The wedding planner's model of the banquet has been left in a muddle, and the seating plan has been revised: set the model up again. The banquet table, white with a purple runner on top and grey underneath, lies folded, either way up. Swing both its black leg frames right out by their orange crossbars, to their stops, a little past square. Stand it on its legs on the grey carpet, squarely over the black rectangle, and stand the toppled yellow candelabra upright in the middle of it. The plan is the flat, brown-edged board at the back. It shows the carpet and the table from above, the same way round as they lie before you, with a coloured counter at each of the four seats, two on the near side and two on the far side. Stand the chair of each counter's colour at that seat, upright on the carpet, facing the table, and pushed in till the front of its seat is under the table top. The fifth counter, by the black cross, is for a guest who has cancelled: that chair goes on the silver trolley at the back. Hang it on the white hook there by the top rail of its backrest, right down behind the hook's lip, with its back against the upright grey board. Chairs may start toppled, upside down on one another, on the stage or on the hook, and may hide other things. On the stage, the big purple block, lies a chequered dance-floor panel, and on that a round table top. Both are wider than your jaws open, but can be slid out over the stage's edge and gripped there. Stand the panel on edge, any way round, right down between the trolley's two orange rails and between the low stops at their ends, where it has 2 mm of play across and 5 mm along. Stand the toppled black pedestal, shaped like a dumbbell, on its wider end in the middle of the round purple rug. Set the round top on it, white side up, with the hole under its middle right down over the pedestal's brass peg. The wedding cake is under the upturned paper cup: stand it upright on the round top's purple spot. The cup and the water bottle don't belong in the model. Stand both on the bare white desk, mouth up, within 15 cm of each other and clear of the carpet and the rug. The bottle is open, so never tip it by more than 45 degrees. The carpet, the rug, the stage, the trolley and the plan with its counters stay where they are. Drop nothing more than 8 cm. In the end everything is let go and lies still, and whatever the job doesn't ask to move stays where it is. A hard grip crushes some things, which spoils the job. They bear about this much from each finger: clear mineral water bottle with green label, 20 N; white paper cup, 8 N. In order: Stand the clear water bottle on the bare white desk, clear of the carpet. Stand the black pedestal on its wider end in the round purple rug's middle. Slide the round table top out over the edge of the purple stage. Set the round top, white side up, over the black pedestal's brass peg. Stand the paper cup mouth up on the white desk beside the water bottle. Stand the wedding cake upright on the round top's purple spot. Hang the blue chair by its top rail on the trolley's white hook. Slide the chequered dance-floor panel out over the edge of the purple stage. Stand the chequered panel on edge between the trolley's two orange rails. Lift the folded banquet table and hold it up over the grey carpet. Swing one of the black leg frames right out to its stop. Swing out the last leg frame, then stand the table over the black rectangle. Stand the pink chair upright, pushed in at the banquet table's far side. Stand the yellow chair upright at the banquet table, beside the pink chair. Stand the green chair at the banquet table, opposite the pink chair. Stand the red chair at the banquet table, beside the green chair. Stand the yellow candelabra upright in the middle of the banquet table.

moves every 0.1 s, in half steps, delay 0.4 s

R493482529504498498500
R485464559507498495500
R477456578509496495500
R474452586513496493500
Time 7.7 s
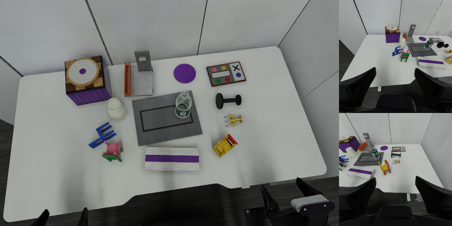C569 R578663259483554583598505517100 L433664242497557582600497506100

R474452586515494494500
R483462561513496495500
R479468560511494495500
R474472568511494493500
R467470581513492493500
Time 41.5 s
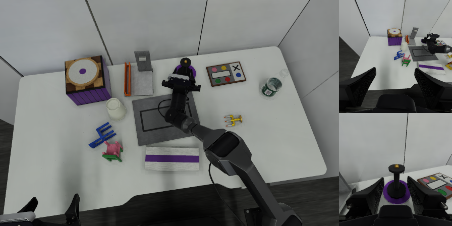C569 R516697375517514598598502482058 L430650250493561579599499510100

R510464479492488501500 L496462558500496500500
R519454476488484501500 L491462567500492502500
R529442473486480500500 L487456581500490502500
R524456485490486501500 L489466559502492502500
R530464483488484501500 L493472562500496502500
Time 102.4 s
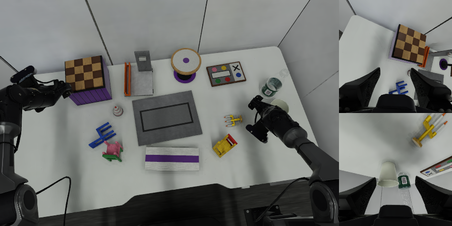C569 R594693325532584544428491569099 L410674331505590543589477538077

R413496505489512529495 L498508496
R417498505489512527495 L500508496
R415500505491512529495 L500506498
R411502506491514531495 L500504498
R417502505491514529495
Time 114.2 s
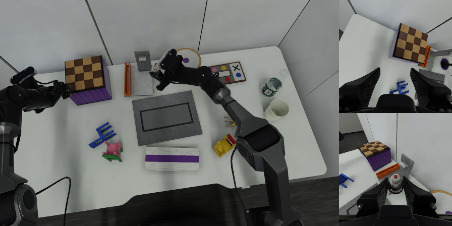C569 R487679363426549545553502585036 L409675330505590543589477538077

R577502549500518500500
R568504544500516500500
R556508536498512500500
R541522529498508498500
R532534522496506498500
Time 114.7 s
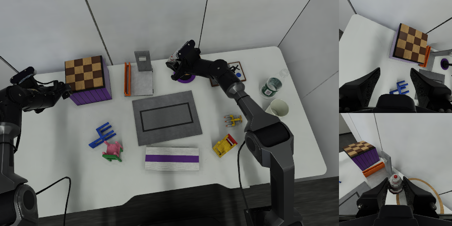C569 R503678373432550554563503578036 L409675330505590543589477538077

R525540515496506500500
R519538512
R519532512
R519534512
R519534512498506498500
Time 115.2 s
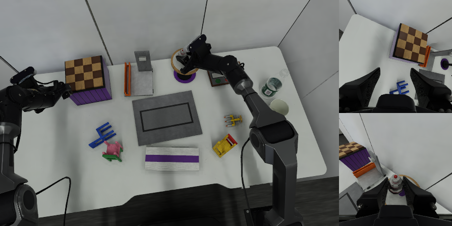C569 R511678379435549558568502573036 L409675330505590543589477538077

R519534510
R517530510
R515528508
R515526508
R513524506
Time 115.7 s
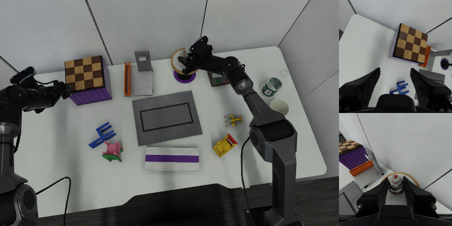C569 R513681380436549558568503573036 L409675330505590543589477538077

R511522505
R511522505
R511522505
R510520503
R508514503
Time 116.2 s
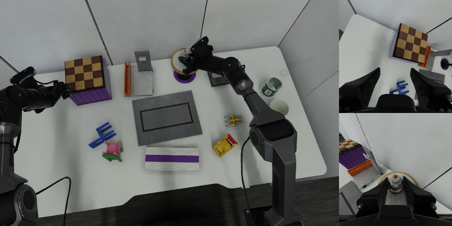C569 R514682381436549559569503572036 L409675330505590543589477538077

R502506500
hold
hold
hold
R500500500500500500518
R500500500500500500518
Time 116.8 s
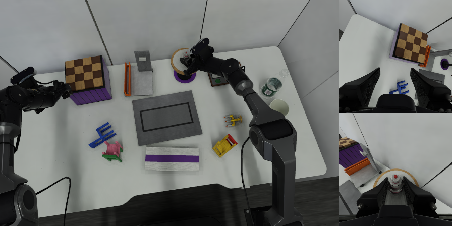C569 R515685381437550560570503571036 L409675330505590543589477538077

R500500500500500500511
hold
hold
hold
hold
R518486482 L505508492495490489500
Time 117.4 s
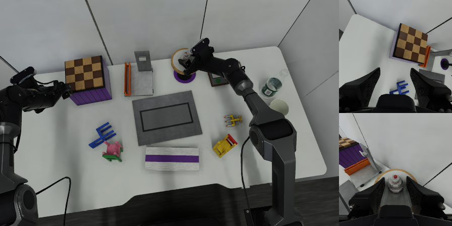C569 R516685381437550560570503571053 L409675330505590543589477538077

R536472462 L510514483490480479500
R536468468 L510514483490480481500
R522470484 L514516481487476474500
R507482495 L516518480487472470500
R511484471500498496500 L519522476484466466500
R524478446501498490500 L521522474484464464500
R526472426502500482500 L521520476486468466500
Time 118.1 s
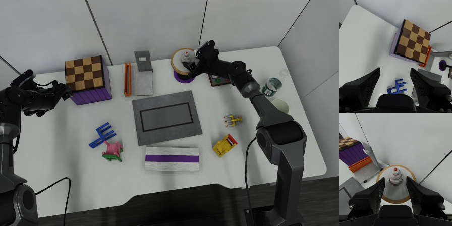C569 R520683377438551559570504571053 L410676328507592540586474545077

R523470420505500476500 L518518480487472468500
R517474419505500472500 L516514484489474473500
R511480417505498470500 L516512484489474475500
R512482413503500470500 L516514482487474474500
R513482417503500472500 L516514482489476475500
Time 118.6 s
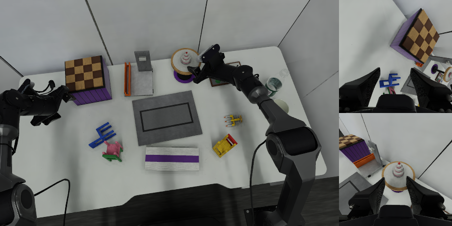C569 R525679368441554560571499570053 L414680323519593532567464565077

R515482419503502472500 L516514482487474472500
R517482417503502472500 L518516480487472470500
R513484433503502476500 L516512484489476475500
R506490462502500486500 L518514482487474472500
R502494486503500494500 L520514480485470468500
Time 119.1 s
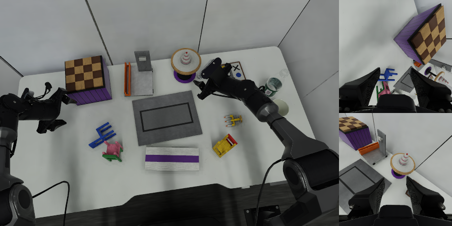C569 R529675353452563561569485570053 L416682320527592529551461576077

R496496496 L523518474484466464500
R496496498 L523518474484464464500
R496494498 L523516474484466464495
R498494500 L523512476484464464495
R498496500 L521512476484464464495
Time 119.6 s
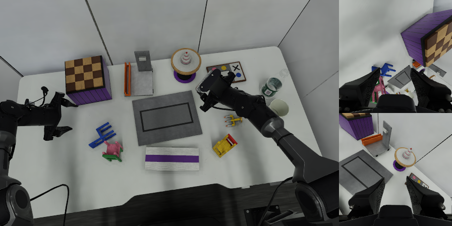C569 R531673341461569562566474570053 L419686316538588527527461588077

L521512476484464464495
L521510478486464464495
L520508480486464464500
L520508480486464464500
L520508480486464464500
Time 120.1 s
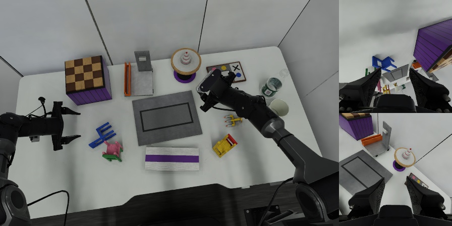C569 R531673341461568562566474570053 L423690311551582527497470595071

L520510482486464464500
L520512484486464466500
L513506491490474477500
L512506499494480483500
L512508503495484487500
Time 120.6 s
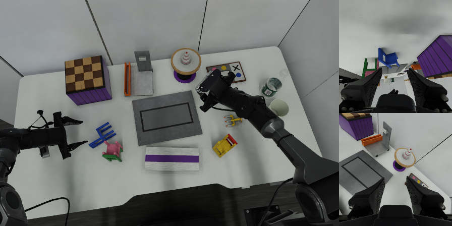C569 R531673341461568562566474570053 L427694306563571531470486594068

L513510506495486489500
L513512506495488489500
L516514504495490489500
L518514504495490489500
L518512504495490491500
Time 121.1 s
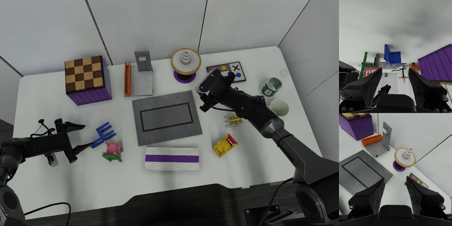C569 R531673341461568562566474570053 L430695304567565536456496590068

L514508504497494494500
L510504503498496496500
L508502503
L508502503
L508502503
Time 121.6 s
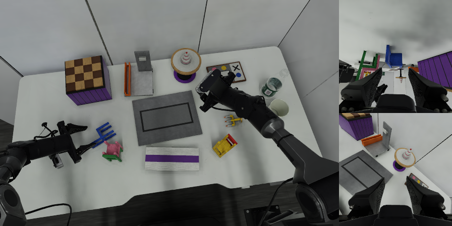C569 R531673341461568562566474570053 L431698305568563539450501586068

L508500503
L506500501
hold
hold
hold
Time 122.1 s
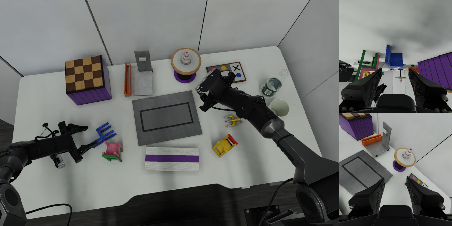C569 R531673341461568562566474570053 L432698305568562539449502586068

hold
L513514509
L524526519
L532532524
L532532522
L524526519
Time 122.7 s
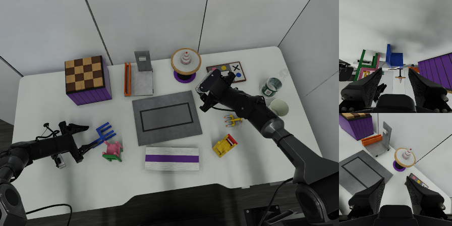C569 R531673341461568562566474570053 L433698305568562539448503586068

L520522516
L511512511
L503504506
hold
hold
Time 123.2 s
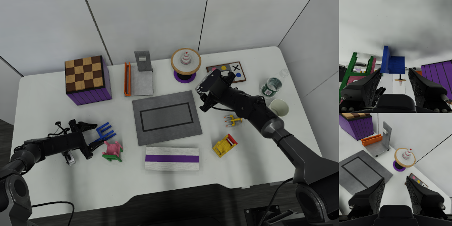C569 R531673341461568562566474570053 L438704309568562539448503585068

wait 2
L500498504502500500494
L500498502502500500494
L498498502502500500488
L498500502500500500488
L500500500500498500488
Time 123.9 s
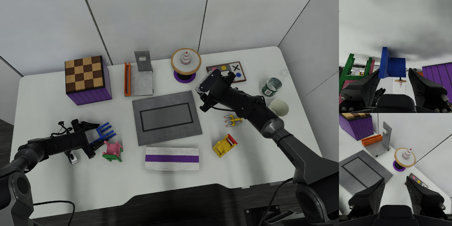C569 R531673341461568562566474570053 L440706310568562539448503585066

L500500500500498498488
L500500500500500500488
L500500500500500500488
L500500498500500500494
L500500498500500500494
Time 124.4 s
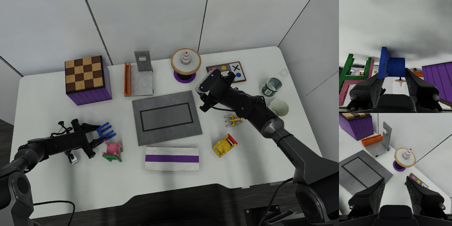C569 R531673341461568562566474570053 L440706310568562539448503586049

L500486498500500500494
L500472498500500500504
L500452498
L502438498
L502450498
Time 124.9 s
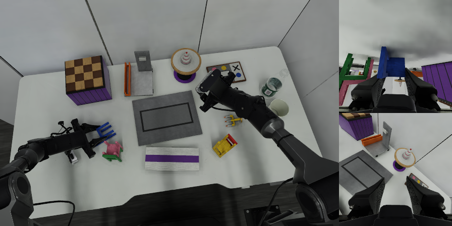C569 R531673341461568562566474570053 L440705310568561540448502585046

L502466500
L502482500
L502486500
L502486500
L502486500
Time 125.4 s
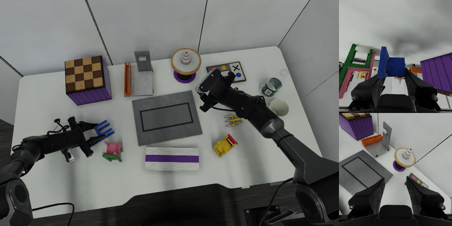C569 R531673341461568562566474570053 L440699310567562540447503585046

L502488500
L500492500
hold
hold
hold
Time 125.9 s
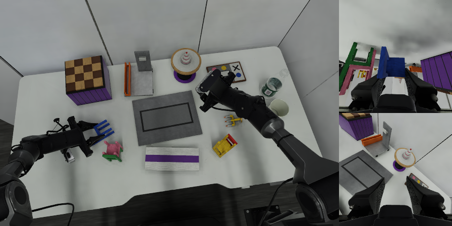C569 R531673341461568562566474570053 L440698310568562540447503585046

hold
L496492502508510505500
L490484501515518510500
L486486502522528517500
L482492502528532521500
L482498502530534521500
L482502502530534521500
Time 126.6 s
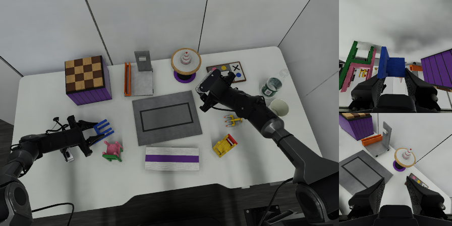C569 R531673341461568562566474570053 L440696310568561539450501587046

L482506502528536521500
L482510502528536521500
L480512502528536521500
L480512500528534521500
L480512500526534521500
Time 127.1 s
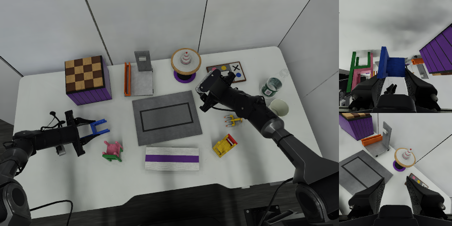C569 R531673341461568562566474570053 L437694310568563536471478593046

L482512502526536521500
L482512502528536519500
L482514502528536519500
L480514502528536519500
L480514502528536521500
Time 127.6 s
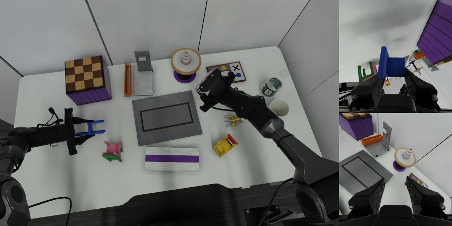C569 R531673341461568562566474570053 L434694310567566533498457590046

L480512502528534521500
L482512502528534521500
L482512502528536521500
L480512502528536521500
L480512502528536521500
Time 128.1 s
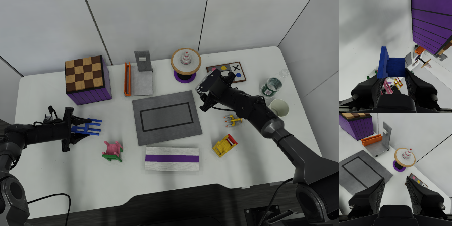C569 R531673341461568562566474570053 L430695310566569530526442577046

L480512502528534521500
L479512504526534521500
L479512504526536519500
L479514504528536519500
L480512502528536519500
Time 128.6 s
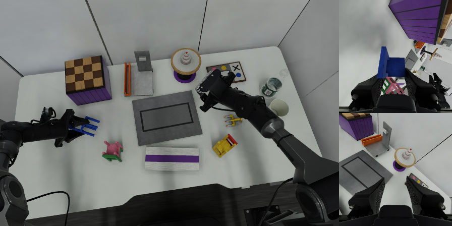C569 R531673341461568562566474570053 L427696310562573529551434555046

L480512502528536521500
L480512502528536521500
L479512504528536521500
L479512504528534521500
L479514504528534521500
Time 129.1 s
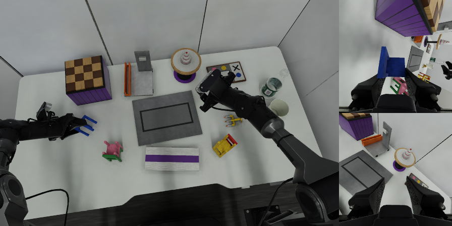C569 R531673341461568562566474570053 L423697311560575528569434531046

L479514504528534521500
L477512506528534521500
L475514507528534521500
L475514507530534521500
L475514505530534521500
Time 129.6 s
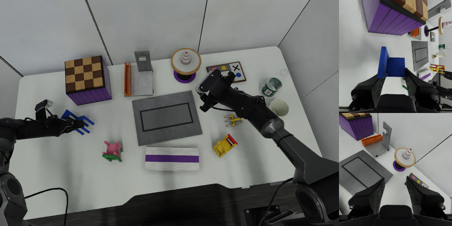C569 R531673341461568562566474570053 L419697311556578529581441500046

L475514505530534521500
L475514507530534523500
L475514509530532523500
L475514509528532523500
L473516509528532523500
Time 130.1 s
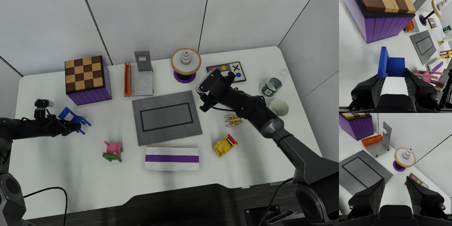C569 R531673341461568562566474570053 L415698312553579532584457466046

L473516507528532521500
L473518507530534521500
L475520507530534521500
L479526508522524517500
L485530508515514512500
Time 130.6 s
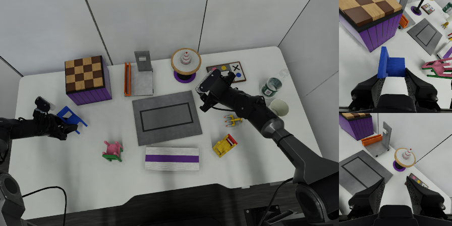C569 R531673341461568562566474570053 L411699314550579535577478440046

L489530509509506507500
L491530507508504505500
L493530505508504503500
L494530503506504503500
L494530501
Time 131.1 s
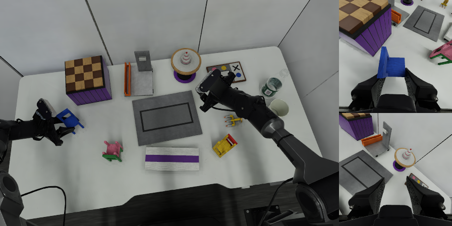C569 R531673341461568562566474570053 L407702315548579537564497423046

L496524502
L496520502
L498516500
L498514502
L498514502
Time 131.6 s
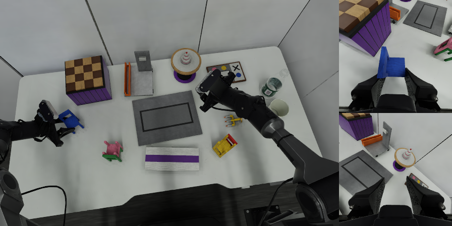C569 R531673341461568562566474570053 L406705316547579539560503420046

L498514500
L498512500
L498508500
L500504500
hold
hold
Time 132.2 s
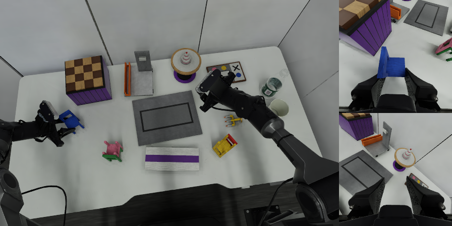C569 R531673341461568562566474570053 L406706316547579539561502421046

hold
L500500500502500500532
L500500500502500500532
L500500500502500500521
hold
hold
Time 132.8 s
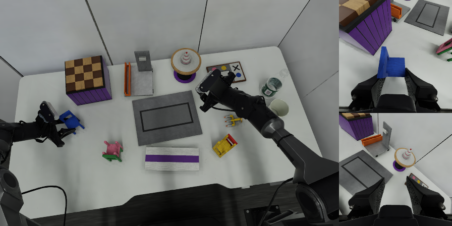C569 R531673341461568562566474570053 L406707316547579539562502421051

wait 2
L483474488498500500500
L466450476
L470452479
L483466486
L493472487500492502500
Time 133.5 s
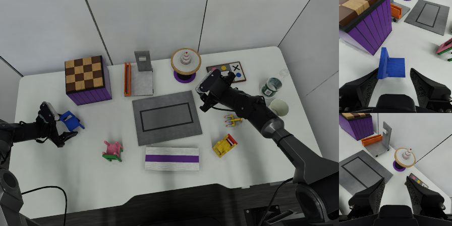C569 R531673341461568562566474570053 L406707316547579540562503422077

L496470485500480500500
L504472484502468500494
L509478489506458499494
L515480490506452499491
L517478488508450499494
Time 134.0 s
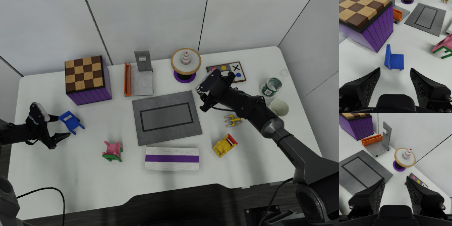C569 R531673341461568562566474570053 L402701313547578541563502423077

L518472484508450499500
L522468482508452499500
L522464480508452499500
L523462476508452499500
L523462474508452497500
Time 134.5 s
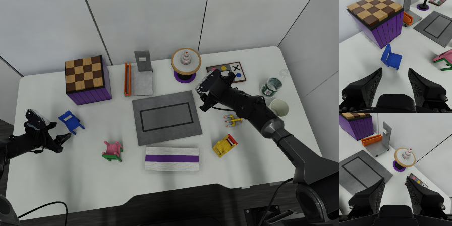C569 R531673341461568562566474570053 L404697308532577555584504446066

L523462472506450497500
L523464474506450497500
L521464474508450497500
L519468478510450497500
L516472480514450498500
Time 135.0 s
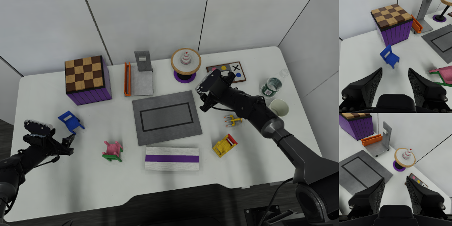C569 R531673341461568562566474570053 L408691303513575565596506473066

L515482488512450497500
L513488493510450499500
L510500503506448497500
L505510511502448498500
L501532526504448498500
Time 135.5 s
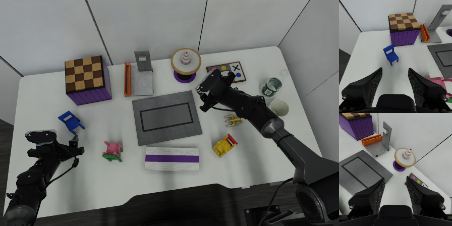C569 R531673341461568562566474570053 L414686297492571570600506506066

L500540540506452499500
L500526538510466499500
L498518538510478501500
L498514538510486501500
L498516538508490503500
